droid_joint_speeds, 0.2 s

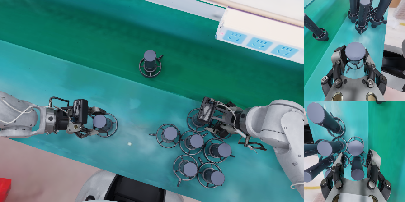R joints -30 -35 23 -99 -29 -44 53, 396 -149 162, 3 50 -86, 100 -6 0, 68. L joints 162 48 -91 -108 23 8 54, 278 180 145, 30 -84 -45, -94 -33 0, 48. Camera 231 -3 942, 20 6 -98, 30 -95 0

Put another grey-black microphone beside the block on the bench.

[0.16, 0.26, 0.07, -0.12, 0.32, -0.14, 0.15, 0.43, 0.01, 0.17, -0.14, -0.27, -0.01, 0.21, -0.20, 0.79]
